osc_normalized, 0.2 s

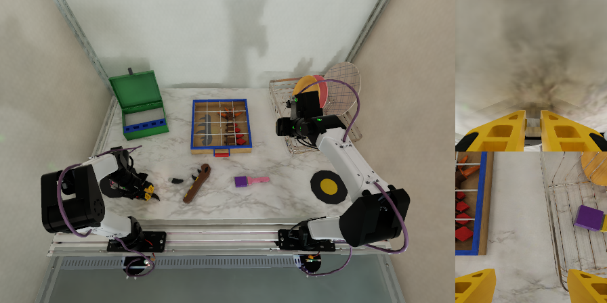R 364 -245 212, 60 4 -80, 4 -100 -2, 53. L 177 292 13, -9 -36 -93, 95 -30 2, 11. Camera -116 -2 854, 51 -2 -86, -1 -100 2

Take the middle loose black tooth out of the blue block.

[0.000, 0.000, 0.000, 0.000, 0.000, 0.000, -0.14, 0.006, 0.005, 0.001, 0.006, -0.005, -0.002, 0.40]
